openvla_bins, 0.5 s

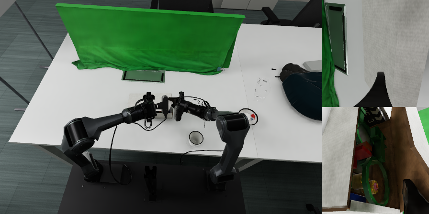R 51 -36 983, -79 -31 53, 0 -86 -50, 15. L -60 -3 898, -6 -6 100, 0 100 6, 67. Camera 934, 2 -52 -85

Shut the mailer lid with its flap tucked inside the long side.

128 126 127 123 128 128 0 128 135 142 145 128 130 87
